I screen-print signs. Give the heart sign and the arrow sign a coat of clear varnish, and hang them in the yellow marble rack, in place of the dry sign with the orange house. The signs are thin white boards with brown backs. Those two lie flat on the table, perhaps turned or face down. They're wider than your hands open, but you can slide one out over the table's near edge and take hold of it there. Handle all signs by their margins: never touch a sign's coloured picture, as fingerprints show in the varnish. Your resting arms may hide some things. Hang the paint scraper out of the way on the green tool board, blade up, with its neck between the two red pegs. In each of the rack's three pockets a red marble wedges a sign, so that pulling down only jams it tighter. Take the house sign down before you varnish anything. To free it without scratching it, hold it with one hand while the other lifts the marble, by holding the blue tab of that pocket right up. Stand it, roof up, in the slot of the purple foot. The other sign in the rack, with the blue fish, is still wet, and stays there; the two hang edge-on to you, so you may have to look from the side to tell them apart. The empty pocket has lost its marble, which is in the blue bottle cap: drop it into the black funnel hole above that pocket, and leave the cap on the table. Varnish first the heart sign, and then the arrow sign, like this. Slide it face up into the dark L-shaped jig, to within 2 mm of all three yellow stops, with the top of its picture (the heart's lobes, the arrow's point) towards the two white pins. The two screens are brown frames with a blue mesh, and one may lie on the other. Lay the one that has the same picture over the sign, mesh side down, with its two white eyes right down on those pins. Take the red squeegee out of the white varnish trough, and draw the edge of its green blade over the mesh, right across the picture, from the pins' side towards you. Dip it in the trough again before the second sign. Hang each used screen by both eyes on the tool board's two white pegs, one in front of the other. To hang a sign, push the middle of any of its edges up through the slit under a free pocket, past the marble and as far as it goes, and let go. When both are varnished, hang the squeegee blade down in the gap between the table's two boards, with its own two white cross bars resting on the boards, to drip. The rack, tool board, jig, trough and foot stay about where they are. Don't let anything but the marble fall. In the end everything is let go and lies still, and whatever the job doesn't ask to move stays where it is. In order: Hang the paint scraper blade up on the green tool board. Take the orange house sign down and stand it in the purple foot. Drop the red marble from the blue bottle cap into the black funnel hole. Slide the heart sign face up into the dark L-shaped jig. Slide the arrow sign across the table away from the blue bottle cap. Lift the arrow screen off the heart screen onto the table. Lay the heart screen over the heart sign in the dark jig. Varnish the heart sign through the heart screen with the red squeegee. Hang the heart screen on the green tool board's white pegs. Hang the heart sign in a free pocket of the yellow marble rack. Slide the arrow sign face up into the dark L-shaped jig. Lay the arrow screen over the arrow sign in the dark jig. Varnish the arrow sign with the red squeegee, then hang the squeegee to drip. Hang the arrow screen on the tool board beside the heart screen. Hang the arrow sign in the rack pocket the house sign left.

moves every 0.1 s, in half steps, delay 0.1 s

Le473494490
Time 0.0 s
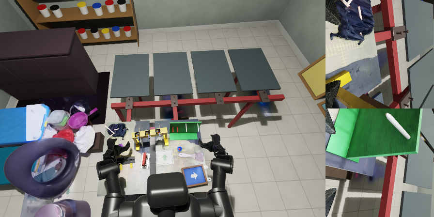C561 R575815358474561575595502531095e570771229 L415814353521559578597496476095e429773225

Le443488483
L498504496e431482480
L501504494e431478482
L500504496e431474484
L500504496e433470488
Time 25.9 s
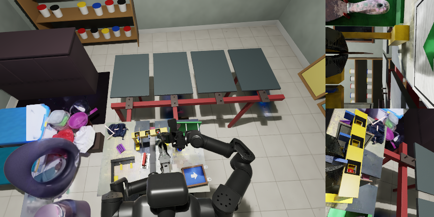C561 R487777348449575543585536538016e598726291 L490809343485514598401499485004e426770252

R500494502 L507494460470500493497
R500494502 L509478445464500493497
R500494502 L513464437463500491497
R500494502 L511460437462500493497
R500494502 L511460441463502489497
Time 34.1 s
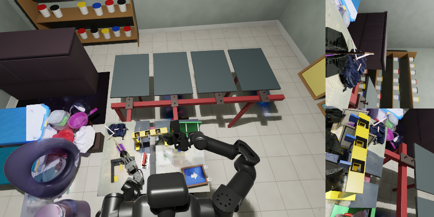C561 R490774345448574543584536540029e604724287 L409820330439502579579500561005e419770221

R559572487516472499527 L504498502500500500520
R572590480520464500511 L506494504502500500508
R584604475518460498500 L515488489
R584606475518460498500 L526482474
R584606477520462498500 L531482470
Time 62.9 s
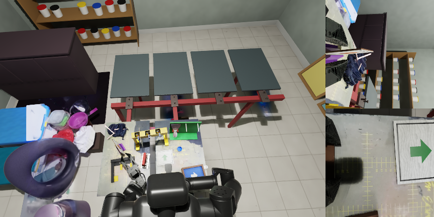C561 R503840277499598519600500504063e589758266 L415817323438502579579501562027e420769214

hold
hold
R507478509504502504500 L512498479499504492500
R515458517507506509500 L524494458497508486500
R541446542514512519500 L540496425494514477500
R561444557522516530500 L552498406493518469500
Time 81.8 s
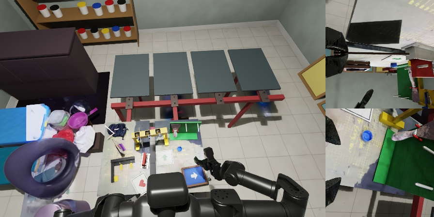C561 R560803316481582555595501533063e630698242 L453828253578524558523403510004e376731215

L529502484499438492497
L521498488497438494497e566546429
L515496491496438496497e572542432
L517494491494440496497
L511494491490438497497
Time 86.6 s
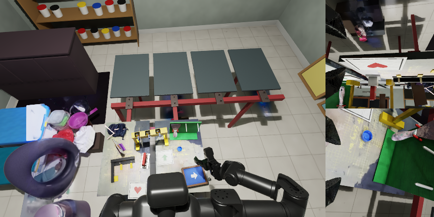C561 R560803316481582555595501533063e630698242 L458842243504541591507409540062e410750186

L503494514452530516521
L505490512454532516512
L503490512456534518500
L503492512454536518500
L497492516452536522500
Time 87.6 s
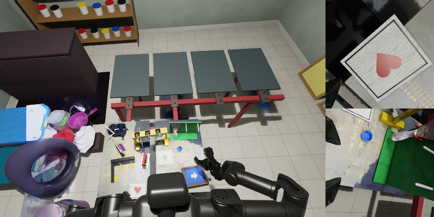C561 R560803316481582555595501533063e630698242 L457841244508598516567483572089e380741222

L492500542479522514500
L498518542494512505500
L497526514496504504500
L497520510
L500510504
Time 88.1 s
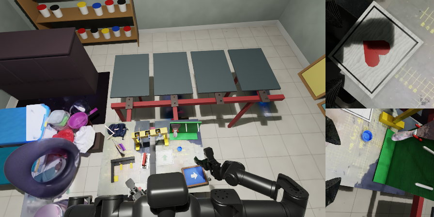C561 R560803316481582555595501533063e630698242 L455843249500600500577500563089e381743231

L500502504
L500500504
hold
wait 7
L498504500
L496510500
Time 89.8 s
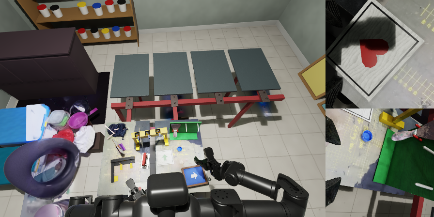C561 R560803316481582555595501533063e630698242 L455846250500600500577500563090e381744231

hold
hold
hold
L500500500
L500498500
L500500500
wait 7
L496498504
L491498507
L489498509
L491498511
L491498511500498500500
L491498511
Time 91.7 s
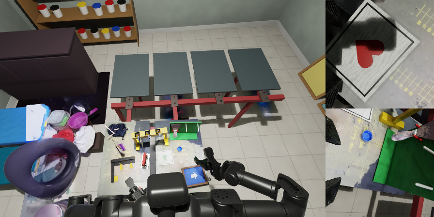C561 R560803316481582555595501533063e630698242 L453846251500600499577501563090e380743232

L491498511500496500500
L491500511
L491500511
L491500513502496500500
L489500513
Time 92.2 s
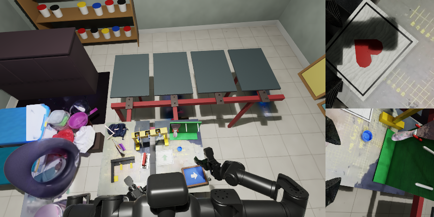C561 R560803316481582555595501533063e630698242 L452846253500600499576500565090e380742233

L489500513502496500500
L489498511500496502500
L489498513500496502500
L491500513
L491500513502496500500
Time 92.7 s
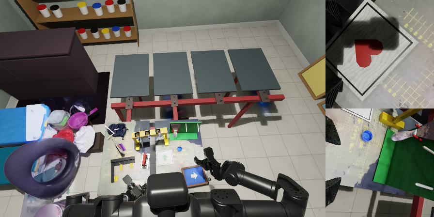C561 R560803316481582555595501533063e630698242 L450846256500600499574501568090e379741233

L489500511
L489500511500496500500
L489500513500496500500
L489500515502496500500
L489500511
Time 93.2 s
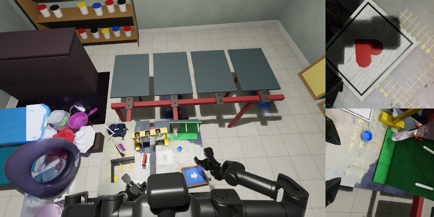C561 R560803316481582555595501533063e630698242 L448846259501600499571500570090e378740234

L489500511500496502500
L489500513500494502500
L489500513
L489500511
L489500513502496500500
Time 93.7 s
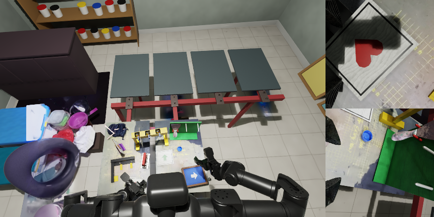C561 R560803316481582555595501533063e630698242 L447846261500600499569501572090e378739234

L489500513
L489500511500496500500
L487500513
L487500513502496502500
L489500511
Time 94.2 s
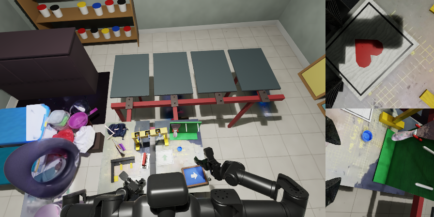C561 R560803316481582555595501533063e630698242 L445846264500600499567500574090e377738235

L489500511500496500500
L491500509
L487500513
L487500511
L487500511
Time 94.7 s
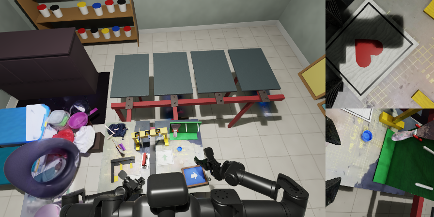C561 R560803316481582555595501533063e630698242 L443846266500600499566500575090e377737235

L487500513
L487500511
L487500511
L487500511
L487500513
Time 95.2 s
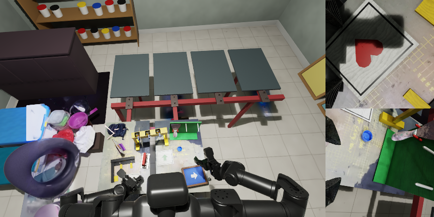C561 R560803316481582555595501533063e630698242 L441846268500600499566500575090e376736236

L487500513
L487500511
L487500511
L487500511
L487500511
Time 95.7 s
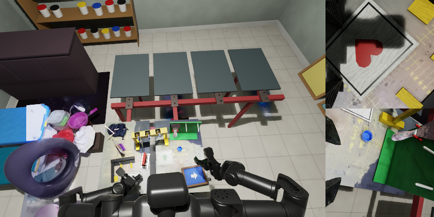C561 R560803316481582555595501533063e630698242 L439846270500600499566500575090e375734237

L487500511
L487500511
L487500511
L487500511
L487500511
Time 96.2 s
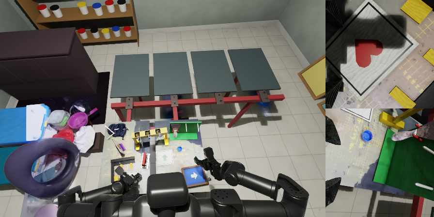C561 R560803316481582555595501533063e630698242 L437846272501600499566500575090e375733237

L487500511
L489500509
L489500507
L494500503
L496500502
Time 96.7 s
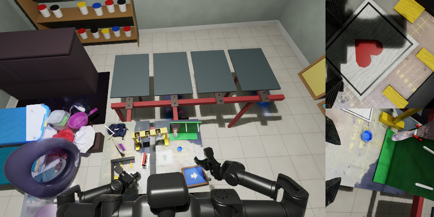C561 R560803316481582555595501533063e630698242 L435846274500600499566500575090e374732237

hold
hold
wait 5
L496500504500496500500
L491500507500492500500
L493500507500494500500
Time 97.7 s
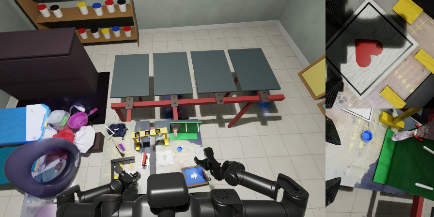C561 R560803316481582555595501533063e630698242 L434846275500600499564500577090e374732238

L493500507500494500500
L493500507500492500500
L494500505
L496500504
L494500505500496500500
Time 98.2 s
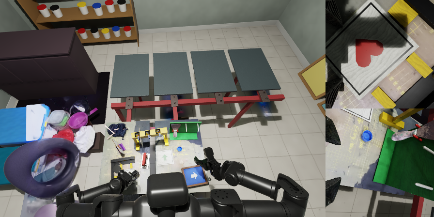C561 R560803316481582555595501533063e630698242 L433846277500600500561500580090e374732238

L493500507
L493500507
L493500507
L491500507
L491500507
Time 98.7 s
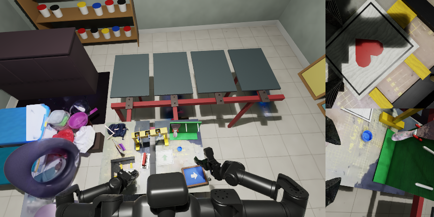C561 R560803316481582555595501533063e630698242 L432846277501600499560500580090e374731238

L491500507
L493500507
L493500507
L493500507
L493500507
L493500507
L493500507
L493500507500496500500
L491500507
L491500507
L492500505
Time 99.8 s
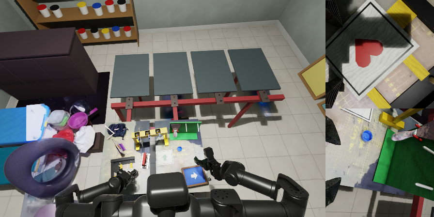C561 R560803316481582555595501533063e630698243 L432846278501600499559500581090e374731238

L492500505
L494500505
L494500505
L494500505
L494500505
L494500505
R476506502497510510500 L498494502
R451510504494520520500 L500488500
R415520503487530531500 L502478498
R393526505485538539500 L504470498
R379530506485540541500 L506474497
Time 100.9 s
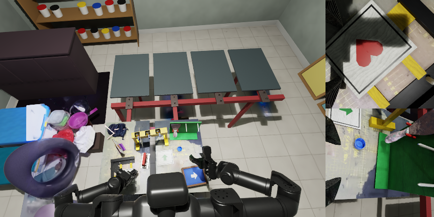C561 R550804318478581555597517514063e628706248 L431843278500600499558501582090e373730238

R377534504483538539500 L508482495
R379542510484528527500 L506490495
R382548516487518515500 L506496497
R389554531490502497500 L506498497
R398558542491490483500 L506500497
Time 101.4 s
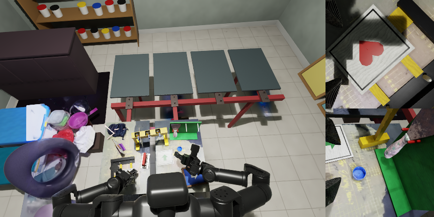C561 R523815322475582551592537485063e616731263 L431840278500600500558500581089e372728237

R405558558496478472500 L506500497
R410560563499470464500 L506500497
R419558559499470464500 L506500497
R423554558499472466500 L506500497
R446548540500482478500 L506500497
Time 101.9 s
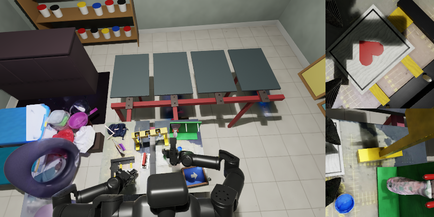C561 R503832335491590543600508504063e590745284 L431840278500600500558500581089e372728237

R466542523501490488500 L504500496
R488534505501496494500 L504498496
R494522499 L502498498
R498512498
R500506498
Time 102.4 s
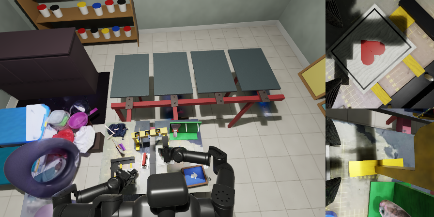C561 R498840339496590543599500510063e577747289 L432840278500600499558500581089e372728237

hold
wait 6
R498506498
R500512498
R501512490
R501508484
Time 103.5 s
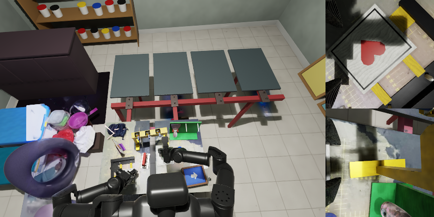C561 R497841339495590543599500510063e576747289 L432840278501600499558500581089e372728237

R503504470494500499500
R508502458492500499500
R510502453490500499500
R509502447488502499500
R509502447488502499500
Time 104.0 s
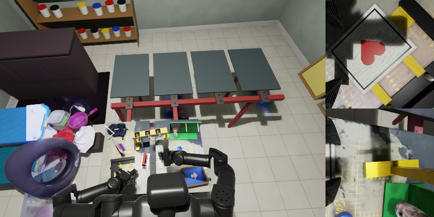C561 R498842330496592538599500510063e578748287 L432840278501600499558500581089e372728237

R507502446490502499500
R508500449490502499500
R507502446490502499500
R508502449494502499500
R509502445494502499500
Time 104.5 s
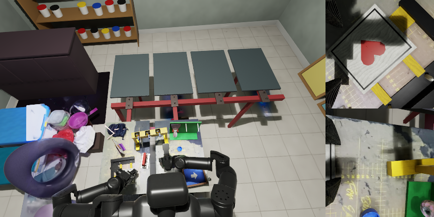C561 R499842318497595531600501509063e581750284 L432840278501600499558500581089e372728237

R509502443494502499500
R509502445494502499500
R509502445e509502491
R509502445496502498500e509502493
R509500447496500498500
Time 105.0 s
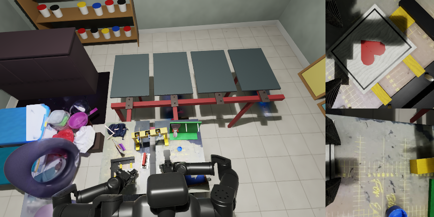C561 R501842304497596527600501507063e584752280 L432840278501600499558500581089e372728237

R507502446494500499500
R509502445494502499500
R507502444
R507502442494502499500
R507502442494502499500e505504492
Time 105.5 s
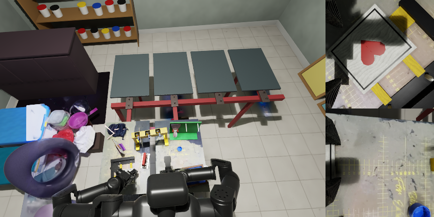C561 R502842292498597524600501506063e586754276 L432840278501600499558500581089e372728237

R507502446494502499500e502502494
R507502444
R506502448496500498500
R506502450494500498500
R503500464
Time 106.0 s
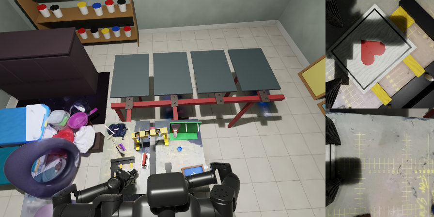C561 R503843279499598521600500505063e586755273 L432840278501600499558500581089e372728237

R502500474
R503498490
R502496500e499490516
R501486508e498486524
R499478516
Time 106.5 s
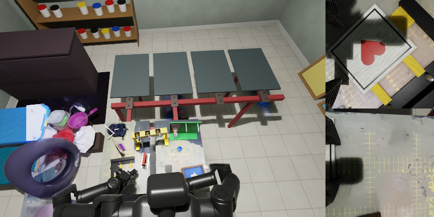C561 R503842276499598519600500504063e586755273 L432840278501600499558500581089e372728237

R499484512
R501494506
R502498502
hold
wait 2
R512478503498500502469
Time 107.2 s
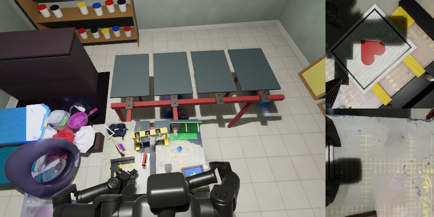C561 R503840277499598520600500505063e588753275 L432840278501600499558500581089e372728237

R522460504498498504469
R557452513499494506476
R585452515497490510490
R609456521498492506500
R614458524498494500500e600396476
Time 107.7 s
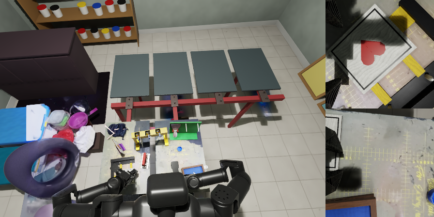C561 R514830278491598516599507511033e602742274 L432840278501600499558500581089e372728237

R615466522e587400465
R616470526501498494500
R621478522501498492500
R618484524501500494500
R619488522501502494500
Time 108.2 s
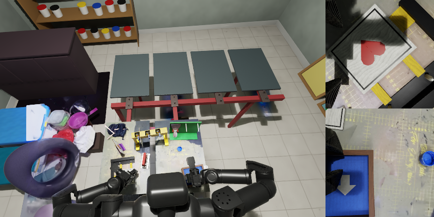C561 R541823282493599514599505516033e621719264 L432840278501600499558500581089e372728237

R620490524501502492500
R614490524501502492500
R609490521502502494500
R577506517
R551520512
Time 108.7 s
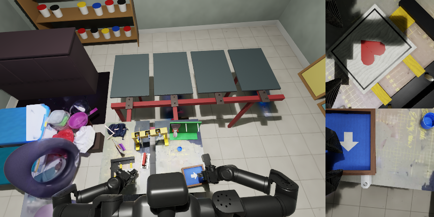C561 R567821286496599514599501517033e629705248 L432840278501600499558500581089e372728237

R520522504
R508520495
R500512496
R500506496
hold
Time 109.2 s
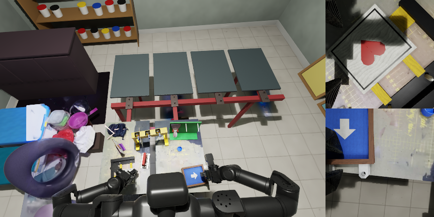C561 R572824287497599514599500516033e629705247 L432840278501600499558500581089e372728237

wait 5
R500516500
R502530498
R502536494
R500534496
R498524498
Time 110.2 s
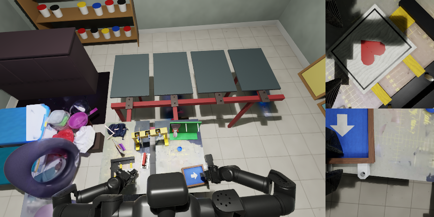C561 R572831287497599515599500516033e629707249 L432840278501600499558500581089e372728237

R498516498
R500508498
hold
hold
hold
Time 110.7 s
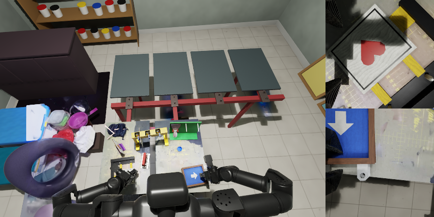C561 R572833287497599514599500516033e628709251 L432840278501600499558500581089e372728237

hold
R500500500500500498474
R500500500500500498474
R498500500500500500480
R498498500500500500494
R500498500500500500495
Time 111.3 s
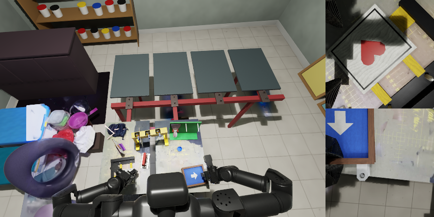C561 R572833287498599514599500516012e628708251 L432840278501600499558500581089e372728237

R500500500500500500495
R500500500500500500495
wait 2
R498478500
R496458502
R468462523502484504490
R442476541503468508490
R415486557505456512490
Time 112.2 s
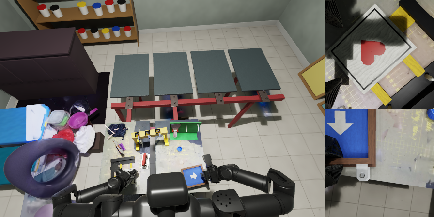C561 R568828287495599513597502524012e628708252 L432840278501600499558500581089e372728237

R404492564507450513490
R396494569505446512490
R396494565503444510490
R396494571503442508490
R396494567503442506490
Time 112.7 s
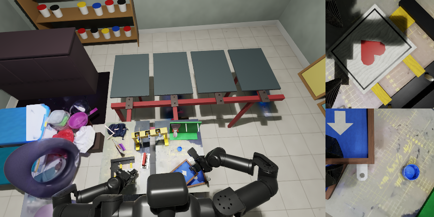C561 R545827300480598508576510565012e618714272 L432840278501600499558500581089e372728237

R394496569506440501490
R394498565506440499490
R390500563508440497490
R397506559509440493490
R401508552509442491490
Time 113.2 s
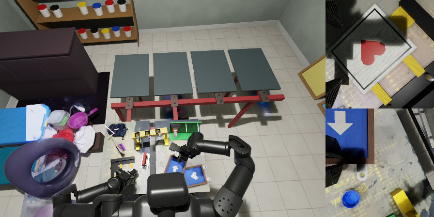C561 R521828316479598500532507594012e595718296 L432840278501600499558500581089e372728237

R409510551511446489490
R433516538509460491490
R452520526504474494490
R481530512502488496490
R494534505
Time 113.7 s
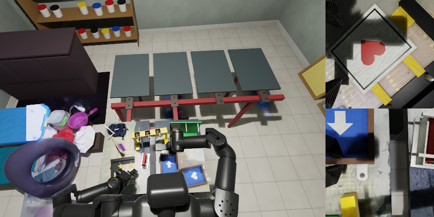C561 R504833325485599499497500600012e572716307 L432840278501600499558500581089e372728237

R500530498
R500520498
R498508500
hold
hold
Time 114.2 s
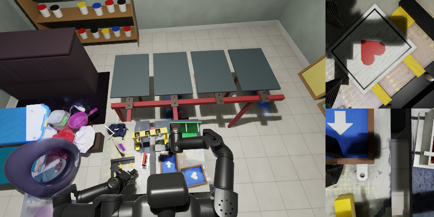C561 R504838325486599500497500600012e569719307 L432840278501600499558500581089e372728237

hold
R498500500500500500520 L522496504506512499460
R498500500500500500520 L545492510510524497460
R500500500500500500517 L581486511515538493460
R500500500500500500508 L599482520521550492464
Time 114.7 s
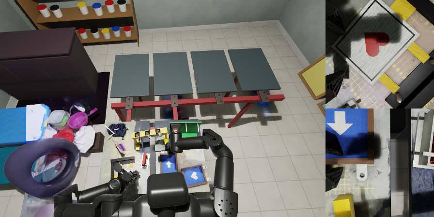C561 R503838325486599500496500600026e569719307 L437839279502600505568495573060e373730238

R502478500 L609480521523554490479
R502458500 L610480523523554490488
R511444507502506502500 L612480524525554490500
R521442512505514506500 L610480525527554490500
R555446517509534513500 L608482523527554490500
